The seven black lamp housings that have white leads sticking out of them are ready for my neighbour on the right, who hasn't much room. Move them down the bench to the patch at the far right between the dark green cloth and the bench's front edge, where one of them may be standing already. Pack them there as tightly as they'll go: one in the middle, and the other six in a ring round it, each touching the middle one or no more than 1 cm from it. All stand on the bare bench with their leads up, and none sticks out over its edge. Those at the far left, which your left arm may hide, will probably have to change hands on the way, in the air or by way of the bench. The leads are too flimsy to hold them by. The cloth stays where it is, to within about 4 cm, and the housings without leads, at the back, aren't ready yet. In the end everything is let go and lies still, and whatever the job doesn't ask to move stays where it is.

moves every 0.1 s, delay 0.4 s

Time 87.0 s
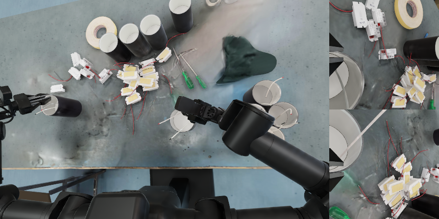C577 R486681267439577520531500595010e578629201 L316681285550577540563500422009e320631183

R535500504
R535504503500500501492
R534507502
R533511501499500500492
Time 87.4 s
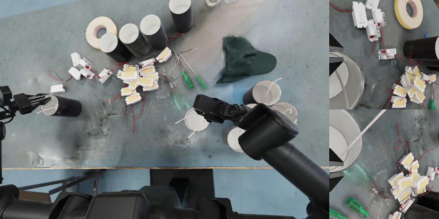C577 R500681268439577519530500596010e581633190 L316681285550577540563500422009e320631183

R529512501
R520509501
R515508500500500501492
R514508500
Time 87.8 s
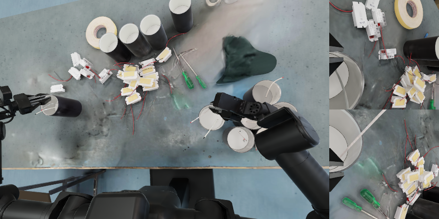C577 R516683270439577519528499596010e582637182 L316681285550577540563500422009e320631183

R514508500
R511506500
R508505500499499500492
R504506499
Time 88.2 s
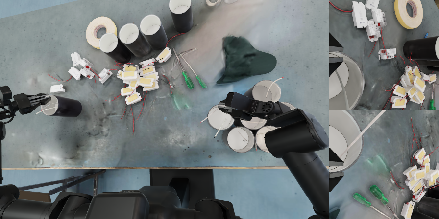C577 R522686270438576519528499596010e582638179 L316681285550577540563500422009e320631183

R501506500
R500506500
R500506500
R499506499
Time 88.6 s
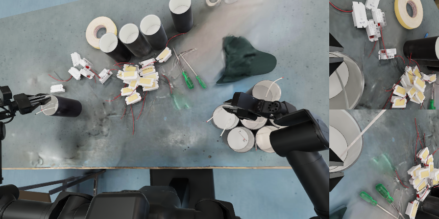C577 R526689270438576518528500596010e582638178 L316681285550577540563500422009e320631183

R499505500
R499503500
hold
hold
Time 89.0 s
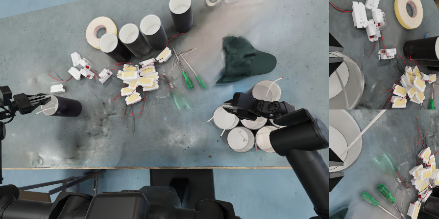C577 R527691270438576518528500596010e582638178 L316681285550577540563500422009e320631183

hold
L507499503e500500501
L525496510501504500492e501497505
L551492517502510501492e503493511
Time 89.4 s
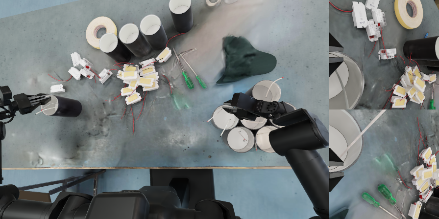C577 R527692270438576518528500596010e582638178 L316681285550577540563500422009e320630184

L577490520501515502492e505489518
L600491517501519501492e507488523
L619495507501522501492e509489527
L630500492499525501492e511491530
L635504473498527500492e514494533
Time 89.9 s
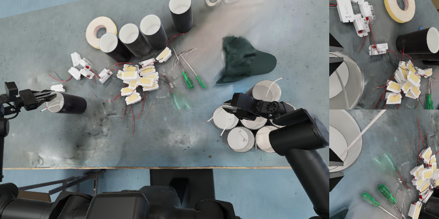C577 R527692270438576518528500596010e582638179 L330678289553577537556501417009e321629187

L632508456498527500492e515498533
L620510440498527500492e515501531
L605509430498526500492e516504529
L584508428499523499492e515506526
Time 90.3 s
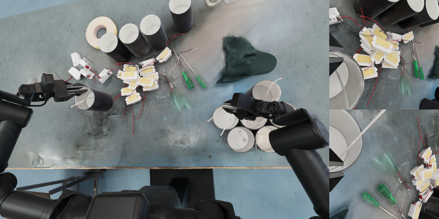C577 R526692270438576518528500596010e582638179 L378676290561577520528502404009e325625198

L564507433499520499492e513507521
L542506447499514500492e510506516
L524503468499509499492e506504509
L509501487500504499492e502502504
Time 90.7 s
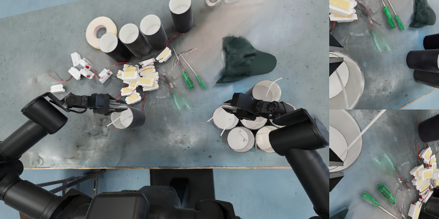C577 R526692270438576518528500596010e582638179 L429679263563577493488501401009e332625211

L503501497
L501501499
hold
hold
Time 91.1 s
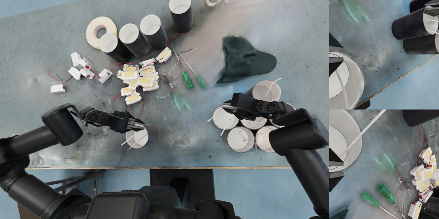C577 R526692270438576518528500596010e582638179 L440681249562577483474500403009e335627216

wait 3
L501505499
L501509499
L500510499
L500509499
L500508499
L500508499
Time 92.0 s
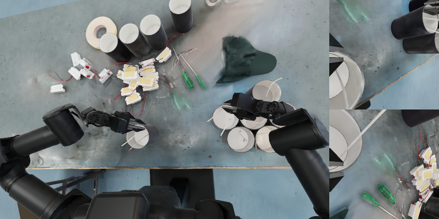C577 R526692270438576518528500596010e582638179 L441682249562577484474500403009e335627216

L500506499
L500506499
L500505500
L500505500
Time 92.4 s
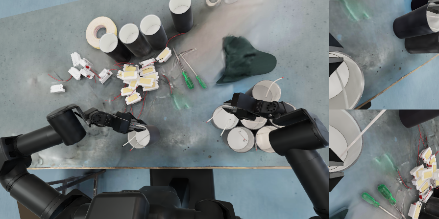C577 R526692270438576518528500596010e582638179 L441685249562577483474500403009e335629216

L500505500
L500506500
L500505500
L500505500
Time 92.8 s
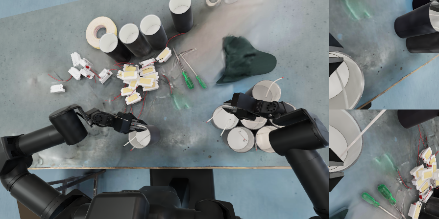C577 R526692270438576518528500596010e582638179 L441687248562577483474500403009e335630216

L500505500
L500505500
L500505500
L500505500
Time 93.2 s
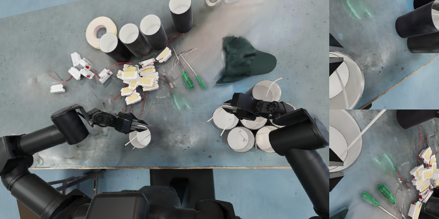C577 R526692270438576518528500596010e582638179 L440689248562576483474500403009e335630216

L501505499
L501503500
hold
hold
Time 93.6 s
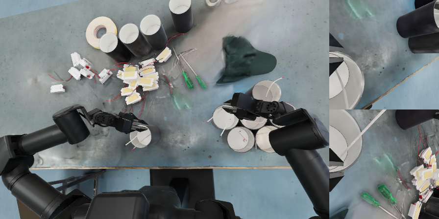C577 R526692270438576518528500596010e582638179 L440691249562576483474500403009e335631216

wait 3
L500501499500500500528
L500501499499500500528
L499501499499500501522
L499501500500500501507
hold
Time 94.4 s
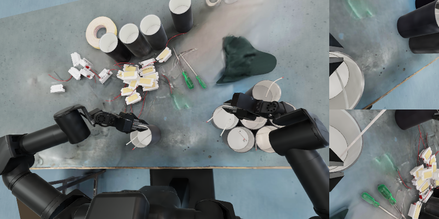C577 R526692270438576518528500596010e582638179 L441692249562576483474500403012e335631217

hold
hold
hold
L499494500
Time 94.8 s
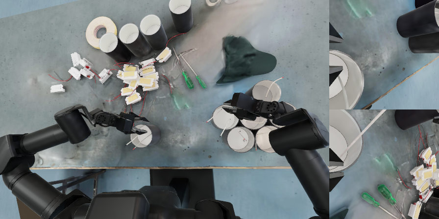C577 R526692270438576518528500596010e582638179 L441692249562576483474500404036e335631217

L499488500
L500484500
L500484501
L500489501
L500489501
L499487500
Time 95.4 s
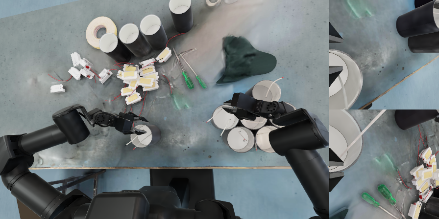C577 R526692270438576518528500596010e582638179 L441689248562577483474500404036e335630217

L500484501
L500484501
L500489501
L499496501
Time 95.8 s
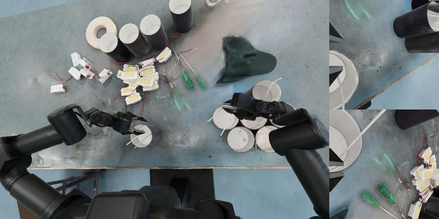C577 R526692270438576518528500596010e582638179 L441684248562577483474500404036e335628216

hold
hold
hold
L495496503500498499500e496502495
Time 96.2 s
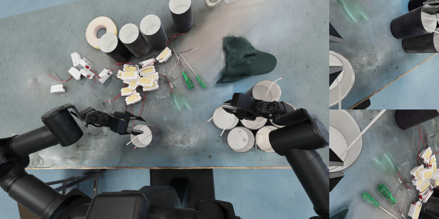C577 R526692270438576518528500596010e582638179 L441680248562577483474500404036e334626215

L481488510500493498500e487507483
L461480518500488497500e477513467
L441474523500483496500e471517451
L424473521500478497500e471516438
L412475514501475499500e475512430
L410477503500475501500e483507429
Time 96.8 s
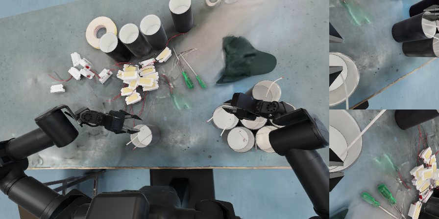C577 R526692270438576518528500596010e582638179 L432675252565575488482500402036e330629207

L418480494499478503500e491502436
L436483490500482503500e497499449
L461489492501489502500e500497467
L485497496500496501500e500497487
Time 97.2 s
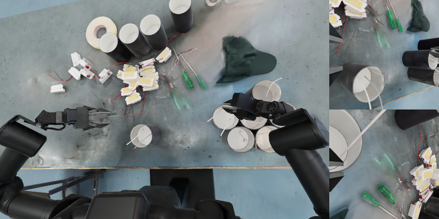C577 R526692270438576518528500596010e582638179 L402666257567574507511500401036e321633186

L498501498
hold
hold
hold
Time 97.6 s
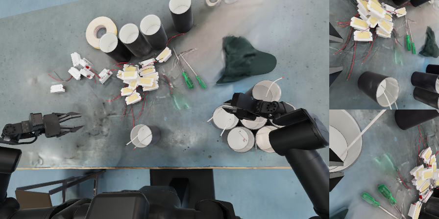C577 R526692270438576518528500596010e582638179 L380661254561576521532500405036e319633168

R500500500500500500528
R500500500500500500528
R501500500500500500522
R501500500500500500506
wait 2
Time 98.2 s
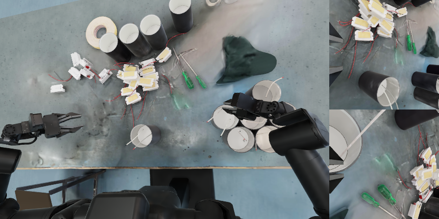C577 R526692270438576518527500596031e582638179 L380661254561577521532500405036e319633167

hold
R500478500
R500456500
R490448501
R482454498
R474466495
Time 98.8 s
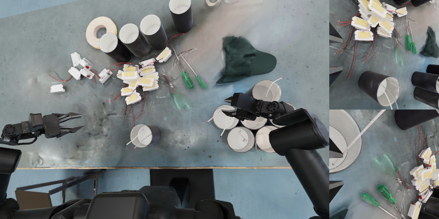C577 R527691270438577517527501596036e582638179 L380661254561576521532500405036e319633167

R471475494
R469480493501498499500
R469482493
R468485492
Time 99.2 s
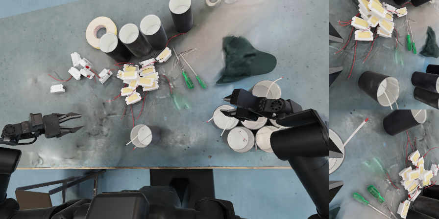C577 R522674269438576517528501596036e582636180 L380661254561576521532500405036e319633167

R467488492502498500500
R466491492
R466494491
R466496491
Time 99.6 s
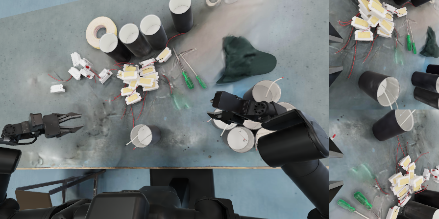C577 R509666266438576516527501596036e582633185 L380661254561576521532500405036e319633167

R467497491501498499500
R467499491
R466500491
R466502490500498499500
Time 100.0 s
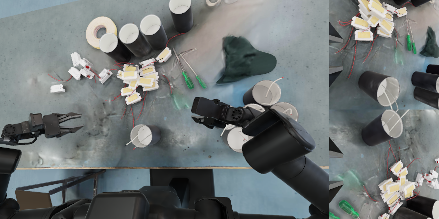C577 R495664263437576517526501597036e580629192 L380661254561576521532500405036e319633167

R467503490
R466505491
R466508490500498499500
R467511489
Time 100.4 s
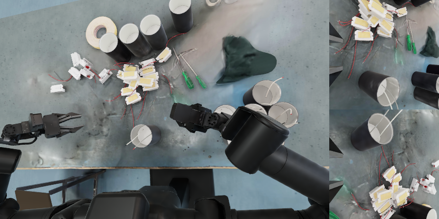C577 R481663259437576516525500597036e577624201 L380661254561576521532500405036e319633167

R468513489500497500500
R469516489
R470518489e482489523
R483512492e488491513
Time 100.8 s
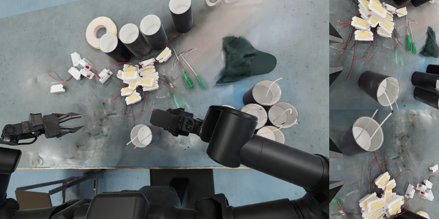C577 R465666255437576516524499597036e571618212 L380661254561576521532500405036e319633167

R487512494499498498500
R483512495
R483514494
R491508496
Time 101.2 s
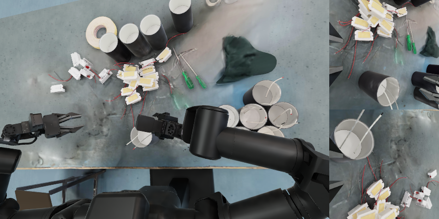C577 R454671252436576514522500598036e565616220 L380661254561576521532500405036e319633167

R493507497
R492508498
R493509497
R495507497
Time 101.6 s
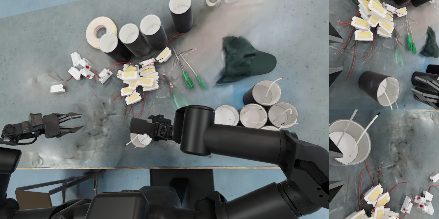C577 R448675250437576513520500598036e561614225 L380661254561576521532500405036e319633167

R495506498500499500500
R496505498
R496505498
R496505499
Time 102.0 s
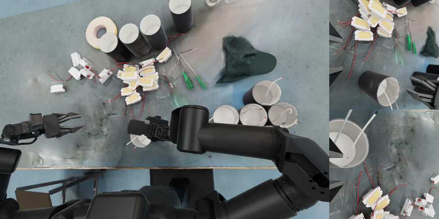C577 R445678250437576513520500598036e558615228 L380661254561576521532500405036e319633167

R496505498
R498503499
hold
hold
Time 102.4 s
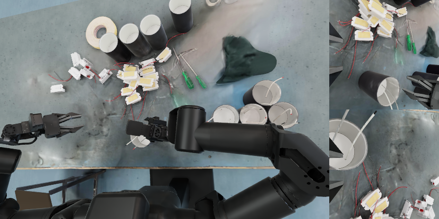C577 R443679249436576512519500598036e557615230 L380661254561576521532500405036e319633167

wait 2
R494510502
R490518503
R490519502
R494511501
R496509501
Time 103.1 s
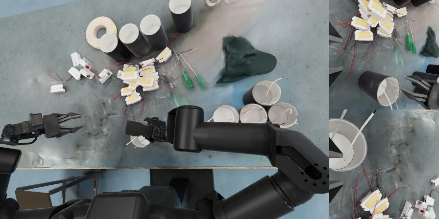C577 R442680249437576513519500598036e556616231 L380661254561576521532500405036e319633167

R495509502
R495509501
R496507502
R497506502
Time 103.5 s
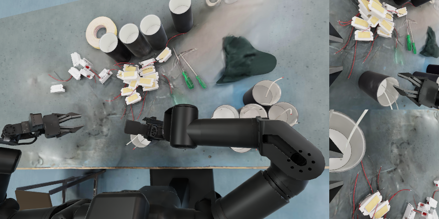C577 R439686249437576512519500598036e552618235 L380661254561576521532500405036e319633167

R497505501
R497505501
R497505502
R497505502
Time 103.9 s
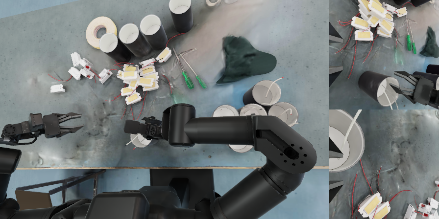C577 R437690250437576512519500598036e550620237 L380661254561576521532500405036e319633167

R498503501
hold
hold
hold
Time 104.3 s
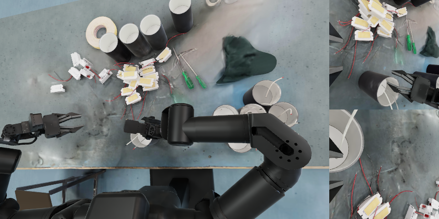C577 R435692250437576512519500598036e549621238 L380661254561576521532500405036e319633167

R500500502500500500464
R499500503500500500464
R499500501500500500477
R501500501500500500493
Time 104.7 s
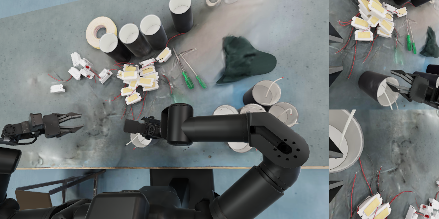C577 R435692250437576512519500598036e548621238 L380661254561576521532500405036e319633167

R501478501500500500492
R500455501501500500492
R497461505503500502492
R498482505503500502492
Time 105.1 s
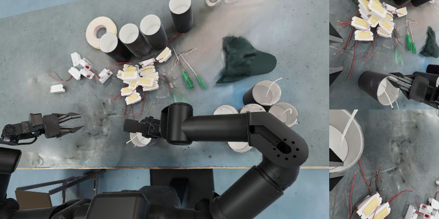C577 R435692251437576512519500598009e548620238 L380661254561576521532500405036e319633167

R500497501
R500497501
R500497501
R500497500
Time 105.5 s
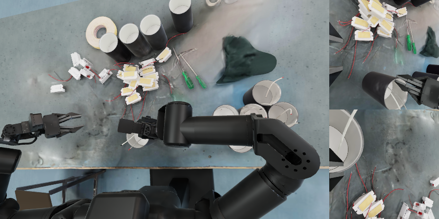C577 R435682251437577512519500598009e549615236 L380661254561576521532500405036e319633167

R500497500
R500497501
R500497501
R500497501
R500497501
R500497501
R499498500
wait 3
R512499508
R525499516
R531500521500502499492
R531500520
R531500520
R531500521
R531501521499502500492
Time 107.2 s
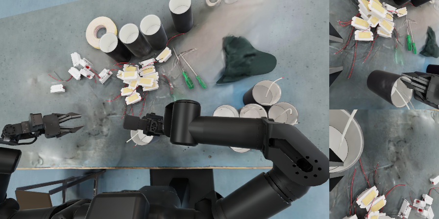C577 R443681255437576512519500598009e555616232 L380661254561576521532500405036e319633167

R531501521
R531501520500503500492
R531500520
R532500520
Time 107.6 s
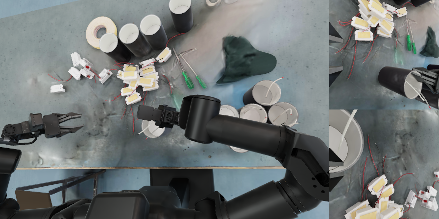C577 R454681262437577512519500598009e562619225 L380661254561576521532500405036e319633167

R532501520
R531501520
R530500520
R531500521500502501492
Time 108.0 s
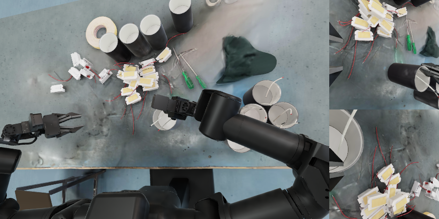C577 R466681270437577514521499598009e568621219 L380661254561576521532500405036e319633167

R531501520
R531501520499502500492
R530502519
R531501520499502500492
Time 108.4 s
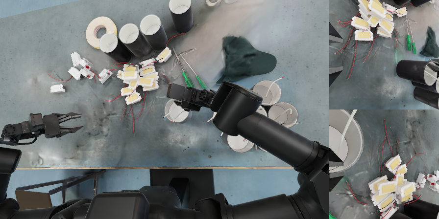C577 R478681278437576514521499598009e572624214 L380661254561576521532500405036e319633167

R531502520
R531502520
R531503520500502500492
R531503521
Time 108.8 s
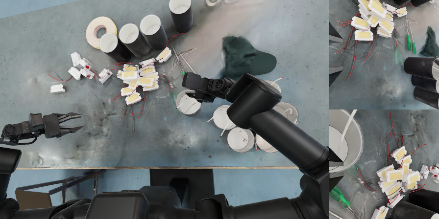C577 R491680286437576515522500598009e573625211 L380661254561576521532500405036e319633167

R530503520
R531503518499502500492
R532503516
R534504511
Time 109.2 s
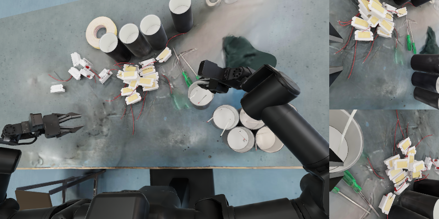C577 R503680295437576516523499597009e574626210 L380661254561576521532500405036e319633167

R535504507499502500492
R535507498
R535510492
R530513486499502500492
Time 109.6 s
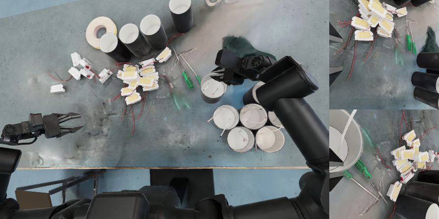C577 R516680302437576516524499597009e574627211 L380661254561576521532500405036e319633167

R525513485
R516510487
R511509489
R509509490
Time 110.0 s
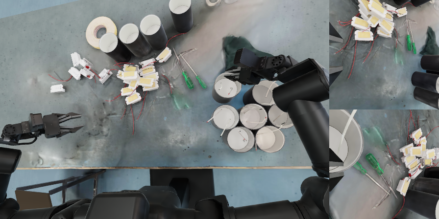C577 R529683301438576517526499597009e576629207 L380661254561576521532500405036e319633167

R509510491
R507508492
R505506494
R502506496
